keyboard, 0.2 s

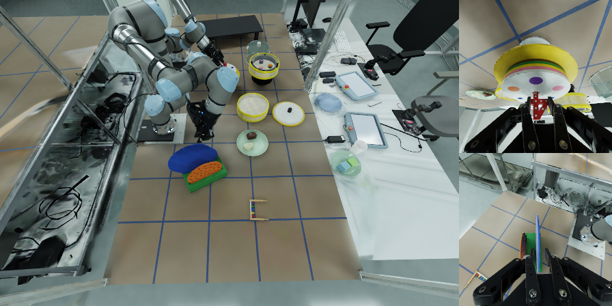R -145 672 457, -45 86 -21, -45 -2 89, 30. L -48 812 1159, 66 71 -24, 35 0 94, 42. Camera 998, -1 87 49, 100 1 0

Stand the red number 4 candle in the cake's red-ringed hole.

R> x1 L> f2 x40
